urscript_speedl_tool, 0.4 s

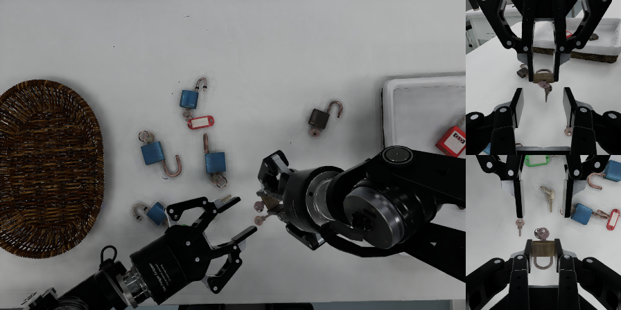R 43 580 1, -34 94 0, -47 -17 86, 29. L 0 578 -23, 80 31 51, 48 17 -86, 47. Camera 703, -2 99 12, 100 2 0

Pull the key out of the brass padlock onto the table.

speedl(in_tool([-0.001, 0.002, 0.000, 0.00, -0.01, -0.02]), a=5) # right
rq_move(255) # right
speedl(in_tool([0.000, 0.000, 0.046, 0.00, 0.00, 0.00]), a=5) # left
rq_move(244) # left
